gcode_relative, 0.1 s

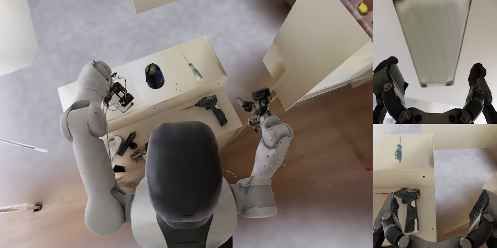R 454 -344 270, 93 25 -27, 26 -97 -2, 120. L 536 323 167, 0 1 -100, -71 70 1, 105. Camera 43 -19 1200, 29 -2 -96, -8 -100 -1

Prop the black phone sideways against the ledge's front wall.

T2 G91 G1 X-0.1 Y-0.2 Z-2.0 A0.0 B0.0 C0.0 S105.4
